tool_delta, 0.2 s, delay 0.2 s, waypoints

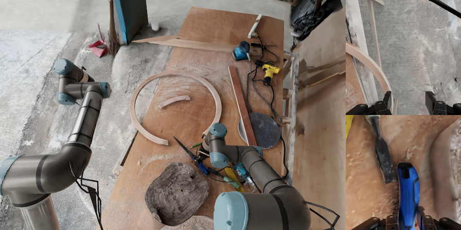R 146 1128 399, -21 96 -16, -76 -26 -60, 32. L -414 929 744, 19 94 30, -92 7 38, 57. Camera 1151, 0 84 54, 100 0 0

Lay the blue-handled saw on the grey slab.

R501507475500501500468 L500500500500500500501
